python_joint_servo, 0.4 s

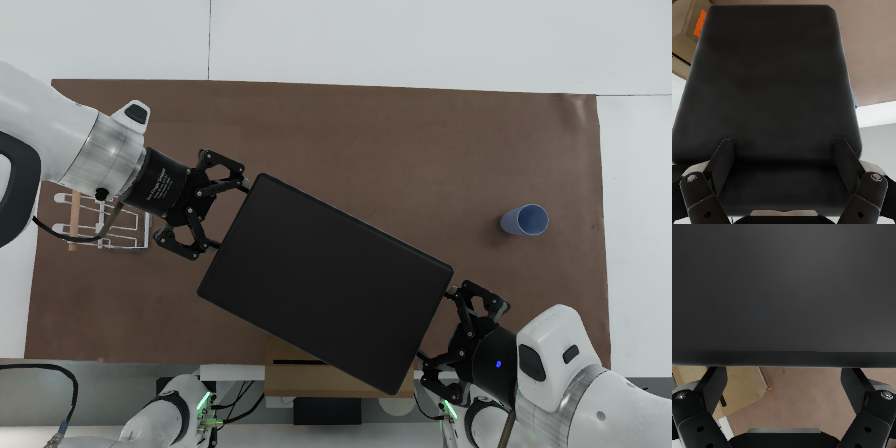R joints 23 -43 3 -134 21 116 -41, 336 -148 397, 20 46 -87, 91 -42 -1, 88. L joints -12 0 -3 -91 -42 83 -77, 476 129 395, -29 -62 -72, 90 -43 1, 88. Camera 434 -13 878, 9 0 -100, 2 -100 0
right.servo_j([0.403, -0.755, 0.059, -2.339, 0.362, 2.023, -0.720])
right.gripper.move(0.088)
left.servo_j([-0.217, 0.008, -0.058, -1.596, -0.737, 1.453, -1.345])
left.gripper.move(0.088)

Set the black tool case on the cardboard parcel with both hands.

right.servo_j([0.440, -0.854, 0.075, -2.365, 0.401, 2.044, -0.718])
left.servo_j([-0.240, -0.184, -0.087, -1.797, -0.811, 1.507, -1.398])
